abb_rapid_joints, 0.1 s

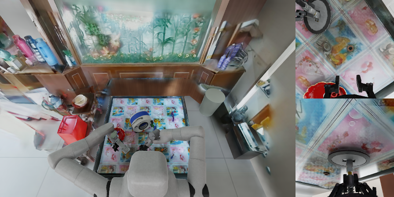R joints 97 13 -126 -91 -129 -4 -40, 293 67 64, -28 42 -86, -77 -64 -6, 15. L joints -112 65 125 -115 -12 6 -72, 318 248 119, -8 -11 -99, -79 61 0, 37. Camera -72 14 1237, 64 0 -77, 2 -100 1
T_ROB_R: MoveAbsJ [97.4,12.7,-126.0,-91.0,-129.3,-4.3,-39.9], vmax, fine, tool0;
T_ROB_R: g_MoveTo 14.5;
T_ROB_L: MoveAbsJ [-112.4,64.9,125.1,-114.7,-12.2,6.4,-72.0], vmax, fine, tool0;
T_ROB_L: g_MoveTo 37.4;

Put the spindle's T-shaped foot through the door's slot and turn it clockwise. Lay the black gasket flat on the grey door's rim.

T_ROB_R: MoveAbsJ [97.5,13.7,-126.2,-91.2,-127.3,-5.8,-40.2], vmax, fine, tool0;
T_ROB_R: g_MoveTo 0.0;
T_ROB_L: g_MoveTo 38.3;
